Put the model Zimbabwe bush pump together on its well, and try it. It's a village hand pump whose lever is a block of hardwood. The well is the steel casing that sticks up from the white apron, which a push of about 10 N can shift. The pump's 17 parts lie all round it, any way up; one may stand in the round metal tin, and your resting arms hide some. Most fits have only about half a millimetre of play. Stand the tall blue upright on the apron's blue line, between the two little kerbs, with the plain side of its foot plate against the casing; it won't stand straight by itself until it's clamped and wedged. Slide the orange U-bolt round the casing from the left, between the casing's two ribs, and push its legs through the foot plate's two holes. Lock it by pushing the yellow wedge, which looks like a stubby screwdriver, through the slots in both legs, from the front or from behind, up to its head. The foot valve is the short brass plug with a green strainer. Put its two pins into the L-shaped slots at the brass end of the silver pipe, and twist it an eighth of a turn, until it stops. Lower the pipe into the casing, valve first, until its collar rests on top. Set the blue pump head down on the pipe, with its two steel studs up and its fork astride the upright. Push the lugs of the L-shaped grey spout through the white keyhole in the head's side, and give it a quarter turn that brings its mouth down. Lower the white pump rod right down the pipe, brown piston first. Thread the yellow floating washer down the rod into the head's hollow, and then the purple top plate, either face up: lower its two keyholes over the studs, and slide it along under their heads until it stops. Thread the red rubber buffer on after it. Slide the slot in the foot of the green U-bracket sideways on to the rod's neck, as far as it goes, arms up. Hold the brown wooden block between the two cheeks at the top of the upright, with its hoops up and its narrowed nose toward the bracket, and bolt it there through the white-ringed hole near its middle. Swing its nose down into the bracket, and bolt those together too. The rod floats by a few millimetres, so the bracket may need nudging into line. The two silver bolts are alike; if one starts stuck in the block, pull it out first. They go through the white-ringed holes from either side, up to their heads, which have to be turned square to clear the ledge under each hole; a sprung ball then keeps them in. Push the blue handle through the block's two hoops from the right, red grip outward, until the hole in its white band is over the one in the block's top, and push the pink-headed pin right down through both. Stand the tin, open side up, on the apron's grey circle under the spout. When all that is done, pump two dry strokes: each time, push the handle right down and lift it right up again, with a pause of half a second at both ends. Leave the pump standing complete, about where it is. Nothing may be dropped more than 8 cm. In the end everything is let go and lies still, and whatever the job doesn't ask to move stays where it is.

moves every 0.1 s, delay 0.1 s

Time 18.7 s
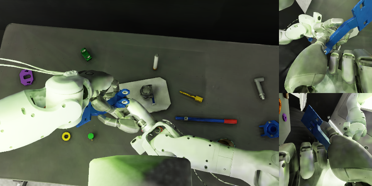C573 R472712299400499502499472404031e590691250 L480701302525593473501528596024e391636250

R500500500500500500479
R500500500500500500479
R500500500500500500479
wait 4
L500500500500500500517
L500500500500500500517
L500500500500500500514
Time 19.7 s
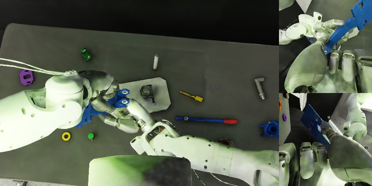C573 R471712300400499502499472404024e590691250 L480701302525593473501528596029e391636250

hold
hold
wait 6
R506498501501499499490 L495497501
R513496501502499498490 L489495501
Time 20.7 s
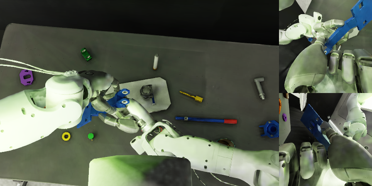C573 R472712300400499501499472404024e591690250 L480701302525593473501528596036e391636250

R528492504504498497490 L482492502
R541488505505497495490 L477490502e492488483
R549488508507497493490 L482492502e495485487
R553489510508496492490 L489493502
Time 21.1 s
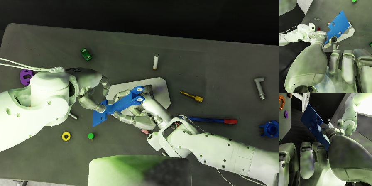C573 R486708301400506498501478402024e601682246 L472698303525593473501528596036e388634245

R554492513508495491490 L494497501
R554495515509495489490
R549501517509495487490 Le503490500
R545506518509494485490 Le504487500
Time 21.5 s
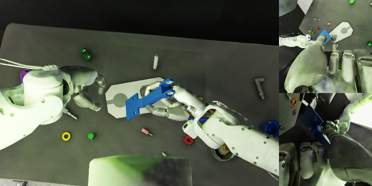C573 R509705305403522491507490401024e613670239 L470697304525593473501528596036e387632243

R534512519508495485490
R525517521507496485490
R514525522506496484490
R506530524506496483490e487508516 Le505486500
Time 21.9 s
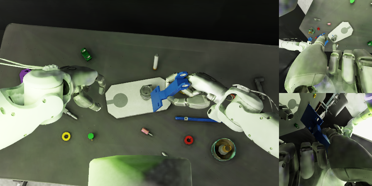C573 R523712314412546488513498401024e614665239 L470697304525593473501528596036e388630243

R495534523505497484490e482511520 Le506484500
R488536522503498486490
R486530517502498489490
R485525512502499492490
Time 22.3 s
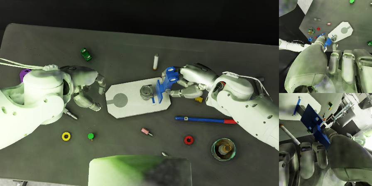C573 R521727323426566488517500401024e607669248 L470696304525593473501528596036e389627243

R491518506501500496490 Le506485500
R497512501 Le507484500
R500507500
R499502500
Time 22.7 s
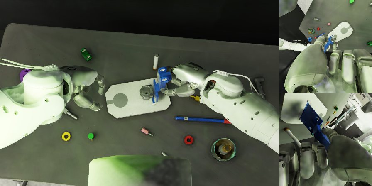C573 R518734326429570488517500401024e603671252 L470697304525593473501528596036e390624243

hold
hold
hold
hold
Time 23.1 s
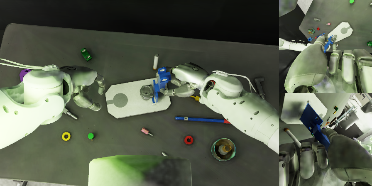C573 R518734326429570488517500401024e603672252 L470697304525593473501528596036e391623243

hold
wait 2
R499499500
R498499501500501502490
R498500501
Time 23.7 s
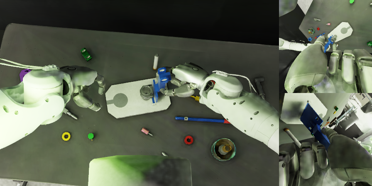C573 R518734326429569488517501401024e602672252 L470697304525593473501528596036e391623243

hold
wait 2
R499500500
R498502500
R497502499
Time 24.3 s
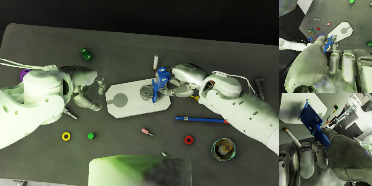C573 R517734326428569489516501401024e602672252 L470697304525593473501528596036e391623243

R497502499
R498502500
R499503500
R499503499
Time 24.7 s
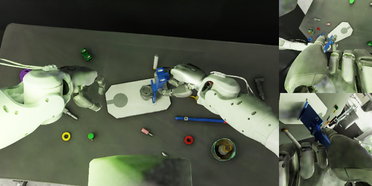C573 R516735326428568489516501401024e602673253 L470697304525593473501528596036e391623243

R500502499
R500502500
R500503500
R500504499
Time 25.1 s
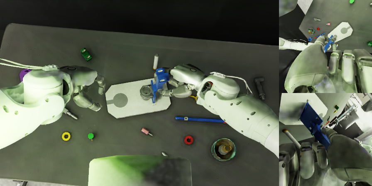C573 R516736326428569489516501401024e601673253 L470697304525593473501528596036e391623243

R500503499
R499503500
R499503500
R500502499
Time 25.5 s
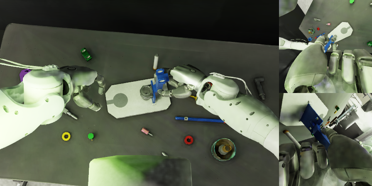C573 R516737326428568489516501401024e601674253 L470697304525593473501528596036e391623243

R500500500
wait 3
L495505500500499500500
L489509501501497500500
L476519503503493501506
